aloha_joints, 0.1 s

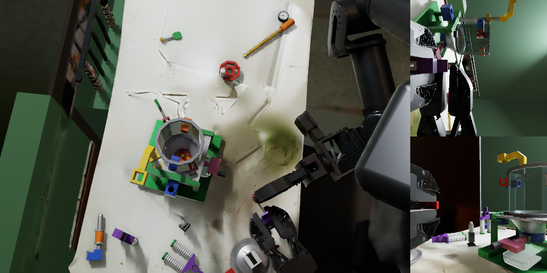R joints 144 -138 -51 -128 -134 -71 43, 226 11 124, 75 66 -3, -2 -1 -100, 11. L joints -8 57 -89 -100 6 -48 39, 207 47 106, 71 -71 1, -71 -71 1, 20. Camera 304 198 1105, 8 -29 -96, -97 -26 0
[-0.144, 1.001, -1.552, -1.750, 0.105, -0.836, 0.682, 0.24, 2.508, -2.408, -0.893, -2.228, -2.344, -1.239, 0.746, 0.14]

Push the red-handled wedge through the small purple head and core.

[-0.144, 1.001, -1.551, -1.750, 0.105, -0.836, 0.682, 0.21, 2.503, -2.407, -0.898, -2.231, -2.342, -1.239, 0.746, 0.00]
